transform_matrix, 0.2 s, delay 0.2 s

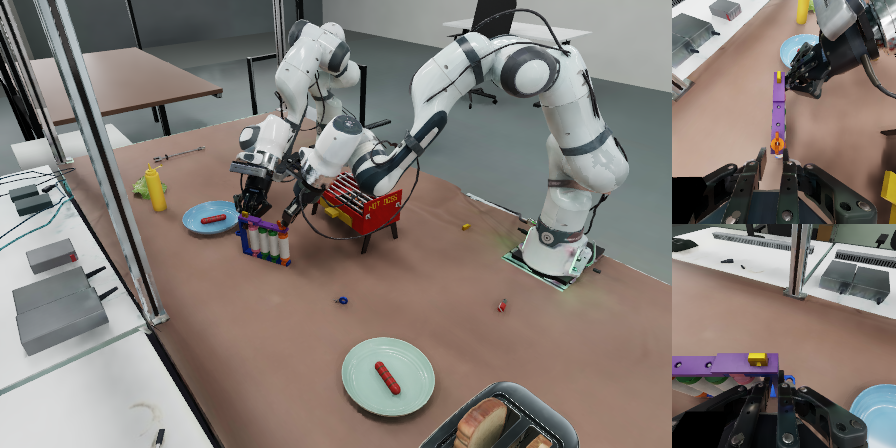R 661 -106 97, 63 31 -71, 44 -90 -1, 8. L 597 48 162, 24 -44 -86, -89 -46 -1, 20. Camera 1126 908 806, -53 -65 -55, -78 63 0
right matrix: 0.641 0.438 0.630 0.661 0.307 -0.899 0.313 -0.106 0.703 -0.007 -0.711 0.097; gripper: 0.008
left matrix: 0.396 -0.887 0.236 0.597 -0.768 -0.461 -0.445 0.048 0.504 -0.005 -0.864 0.162; gripper: 0.020

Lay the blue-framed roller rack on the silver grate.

right gripper: 0.000
left matrix: 0.398 -0.889 0.228 0.586 -0.770 -0.459 -0.444 0.068 0.499 0.001 -0.867 0.197
